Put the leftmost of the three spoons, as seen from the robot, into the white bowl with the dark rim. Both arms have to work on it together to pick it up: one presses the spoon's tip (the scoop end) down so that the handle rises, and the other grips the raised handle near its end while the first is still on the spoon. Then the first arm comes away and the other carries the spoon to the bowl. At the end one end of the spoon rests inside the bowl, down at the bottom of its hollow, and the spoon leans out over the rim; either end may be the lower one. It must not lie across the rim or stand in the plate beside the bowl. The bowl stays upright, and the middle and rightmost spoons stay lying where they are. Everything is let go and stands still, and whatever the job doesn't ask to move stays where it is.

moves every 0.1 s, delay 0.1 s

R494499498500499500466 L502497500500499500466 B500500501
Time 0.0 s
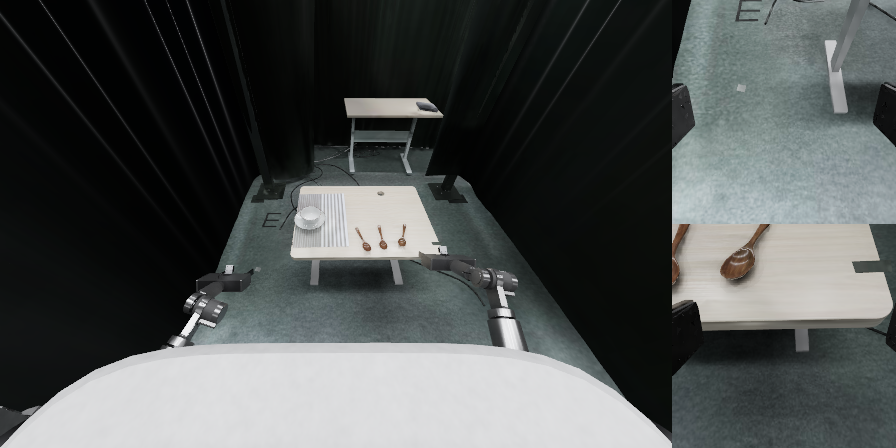C546 R605692397501567574600501498094e607653260 L394705386500567574600501499094e387655248 E500547

R487494499500498500466 L505494500499498500466
R473494496500496500484 L509489500498496499484
R461493493500494500500 L513484501498494498500
R448492490500492500500 L519480501497493498500
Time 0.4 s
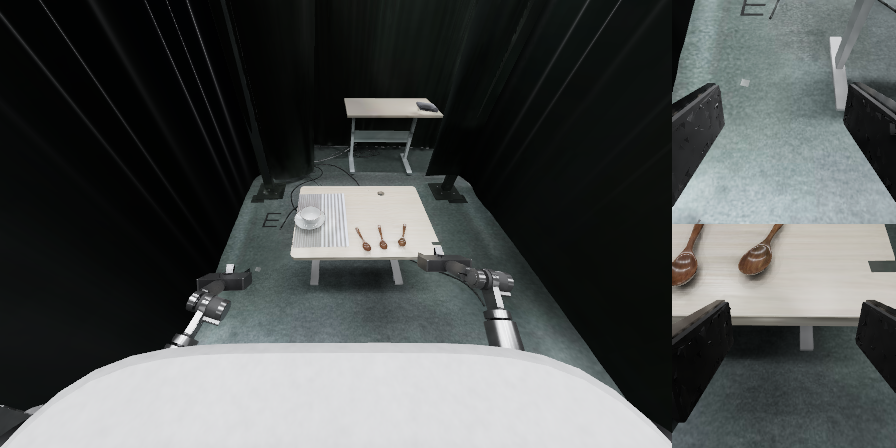C546 R595692395497568574600501503062e604653259 L396702385496570572600501505061e394655250 E500547

R440492488500491500500 L522479501496491498500
R433492486499490500500 L526477502496490498500
R430492485499490499500 L529478501496490498500e530496520
R429493485499489499500 L530479501496490497500e522495522
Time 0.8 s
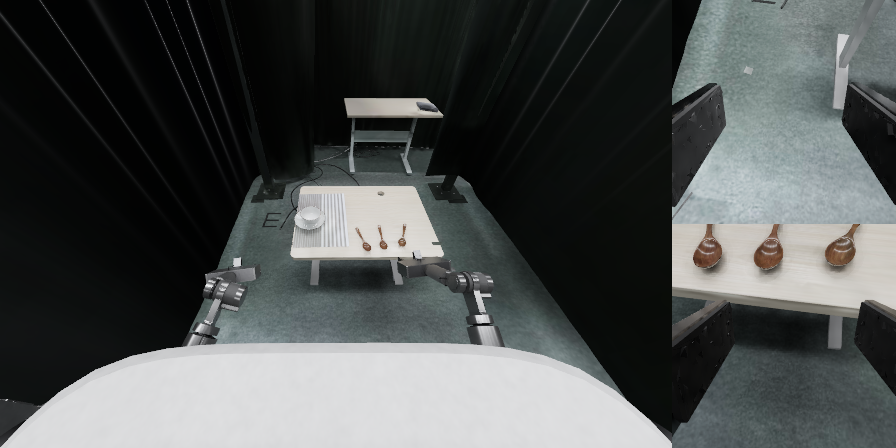C546 R568690389488569571598500517061e595654257 L408694385489575566598498519060e410654257 E500547

R428493485499489500500 L529480502496490498500
R429494485499490500500 L531482502496490498500
R428494485499489500500 L533484502496490498500e521490526
R428494486500489500500 L533486501496489498500e513490529
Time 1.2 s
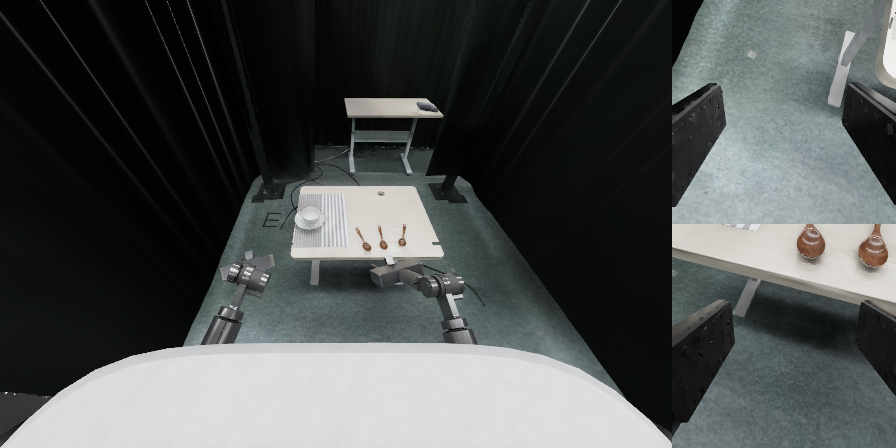C546 R538690381477571566594500533061e583654256 L421687385482579558594497534060e422650266 E500547

R429495486500489500500 L531487501495490498500
R428496485499489500500 L533489502495490498500
R429496486499490500500 L535489503496490498500e519484527
R428497486499490499500 L535492501496490498500e510485529
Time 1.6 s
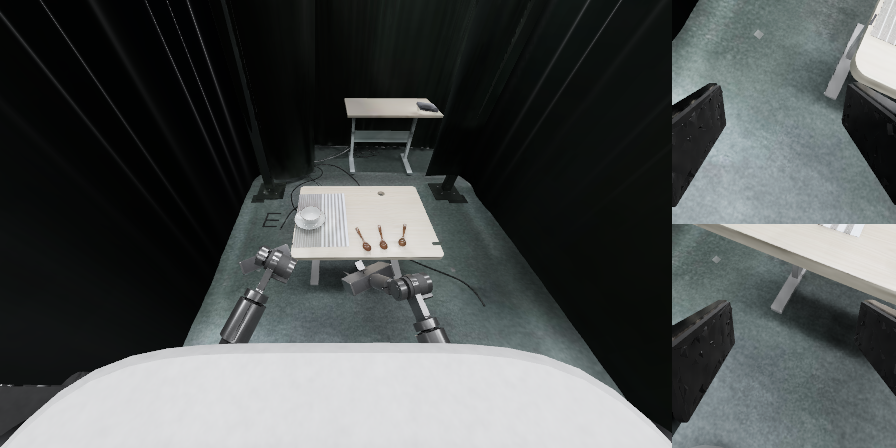C546 R508691374467573560588500548061e571651259 L434683385475584548588498548060e431645277 E500547

R429498485499489499500e481491519 L534494501496490498500
R433500486500490500500e487491522 L533497500496490498500
R439503488500490500500 L531498500496491498500e499484533
R451510488499492500500 L525502499497493499500e496486528
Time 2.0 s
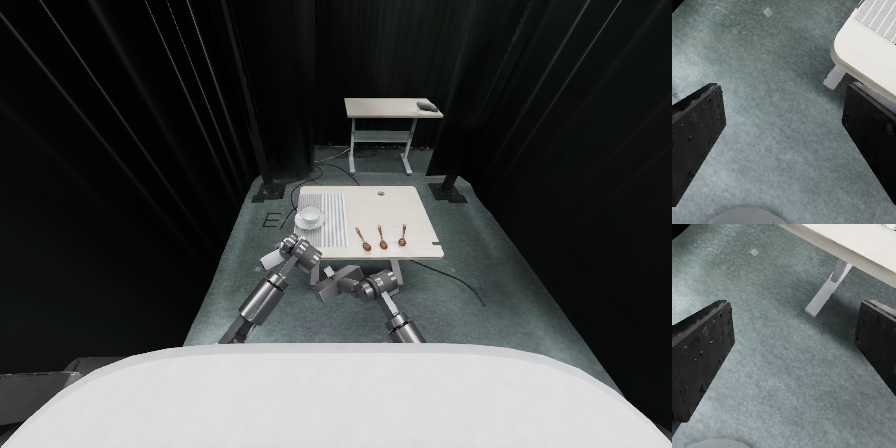C546 R480693367460574554580500560061e563648264 L448683384471588539579499561060e434639288 E500547

R462515490500493500500 L520504499497494499500
R482516494500495500500e506499514 L512505498498496499500
R496512498e515502514 L507504498499498499500e492496511
R503505503 L503502499e490498509
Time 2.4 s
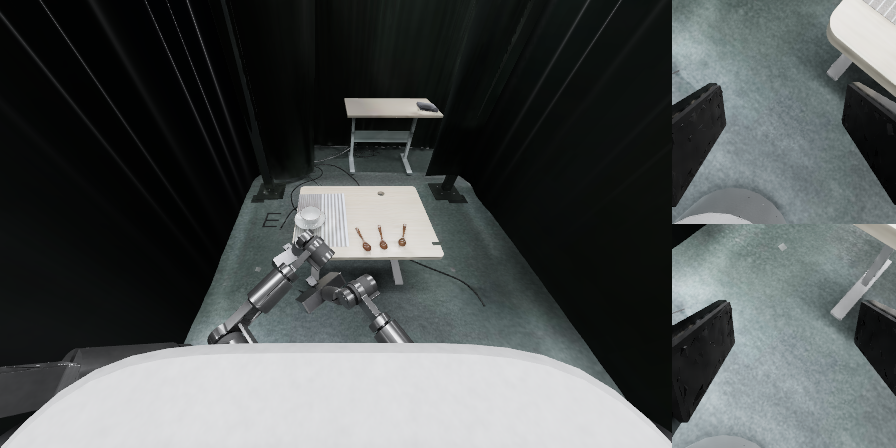C546 R470700363456575550575500566061e561646268 L454685383470589534575500566060e434635295 E500547

R501499503
R500496503
R500496503
R500497503
R500497503
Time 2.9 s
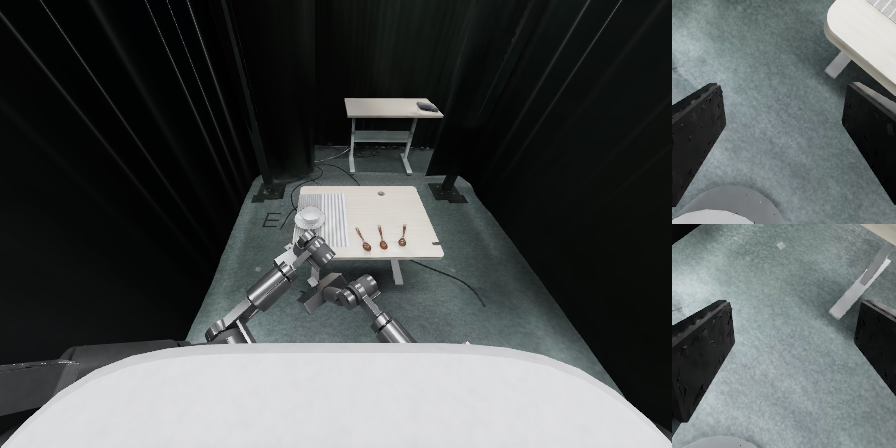C546 R471701363456575550575500566061e563646269 L454686383470589534575500566060e433635296 E500547

R500498502
hold
B505500496
B510500491
B515499487
